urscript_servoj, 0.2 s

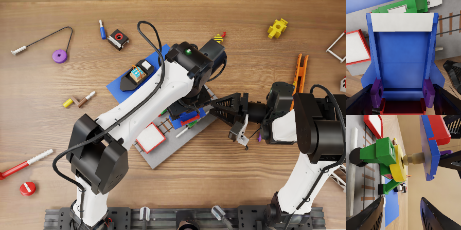R joints -2 119 31 59 -81 -106, 311 -94 87, 17 98 -7, 23 3 97, 41. L joints -42 117 105 -80 0 -67, 286 -7 150, -3 1 -100, 43 -90 -2, 59. Camera 29 21 890, 31 1 -95, -1 -100 -1
servoj([-0.0396, 2.0738, 0.5397, 1.0320, -1.4196, -1.8475]) # right
rq_move(140) # right
servoj([-0.7362, 2.0348, 1.8374, -1.4033, 0.0018, -1.1657]) # left
rq_move(89) # left

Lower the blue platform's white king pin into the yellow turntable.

rq_move(139) # right
servoj([-0.7399, 2.0210, 1.8178, -1.3769, -0.0102, -1.1696]) # left
rq_move(206) # left
